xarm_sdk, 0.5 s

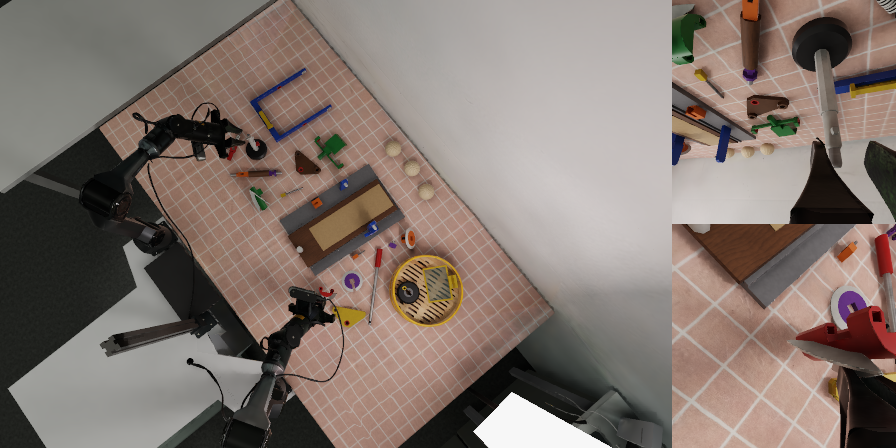R 283 -187 80, 58 5 -81, 57 -74 36, 2. L 394 355 148, 58 -28 -76, 44 90 0, 32. Camera 341 -178 1400, 9 11 -99, 78 -63 0
right.set_servo_cartesian([283.3, -186.8, 80.3, 156.0, -27.4, 49.4])
right.set_gripper_position(20)
left.set_servo_cartesian([393.7, 354.9, 148.1, -179.9, 40.2, 154.2])
left.set_gripper_position(275)

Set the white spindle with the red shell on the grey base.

right.set_servo_cartesian([283.2, -186.7, 80.2, 156.0, -27.4, 49.4])
right.set_gripper_position(0)
left.set_servo_cartesian([407.0, 349.7, 130.4, -179.9, 40.3, 154.0])
left.set_gripper_position(278)
